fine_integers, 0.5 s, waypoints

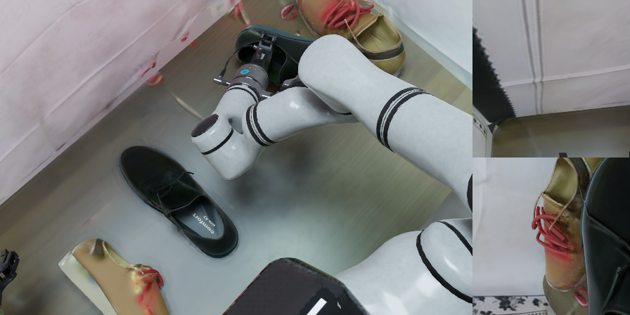R 407 -395 101, 34 -76 -55, -23 50 -84, 4. L 435 217 183, 58 -10 -81, -15 -99 1, 66. Camera 110 19 1024, 20 -21 -96, -73 -68 0
40745,-39532,10113,-5519,25460,-13783,425,43509,21663,18315,29247,-2226,9548,6560

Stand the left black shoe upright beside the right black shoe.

40987,-39920,17285,-5452,25370,-13927,0,43509,21663,18315,29247,-2226,9548,6560
